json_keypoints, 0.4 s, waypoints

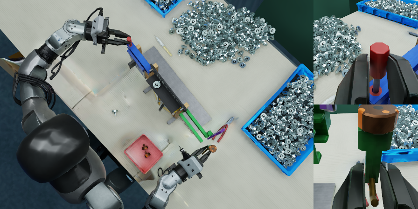R 314 -258 158, 98 -11 -16, -12 -99 -1, 11. L 368 181 229, 62 -77 -14, -78 -62 0, 13. Camera 201 -133 1013, 11 12 -99, 72 -69 0
{"right": {"points": [196.1, -244.4, 177.9, 315.4, -242.8, 158.4, 311.9, -273.2, 158.1]}, "left": {"points": [294.3, 273.9, 246.2, 355.4, 170.7, 229.1, 381.4, 191.5, 229.2]}}

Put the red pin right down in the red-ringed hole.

{"right": {"points": [196.1, -244.2, 177.9, 314.9, -248.1, 158.3, 312.5, -267.9, 158.1]}, "left": {"points": [294.6, 273.3, 235.2, 360.4, 174.3, 216.3, 376.1, 186.7, 216.5]}}
